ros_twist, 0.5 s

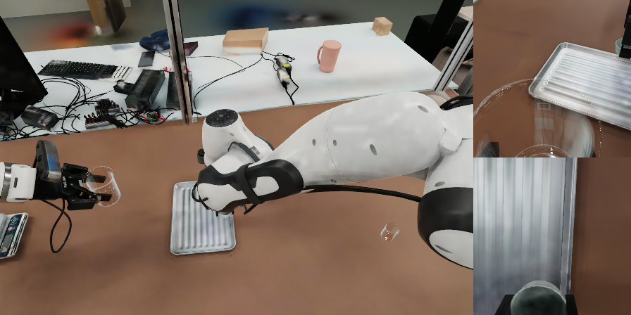R 484 -62 56, 0 1 -100, -3 -100 -1, 43. L 549 249 160, 23 -75 -61, -96 -29 0, 64. Camera 0 0 810, 67 -13 -73, -20 -98 0

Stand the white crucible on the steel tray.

right_twist: {linear: {x: -0.025, y: 0.100, z: -0.003}, angular: {x: -0.01, y: 0.00, z: -0.07}}
right_gripper: {position: 0.003}
left_twist: {linear: {x: 0.000, y: 0.000, z: 0.000}, angular: {x: 0.00, y: 0.00, z: 0.00}}
left_gripper: {position: 0.024}
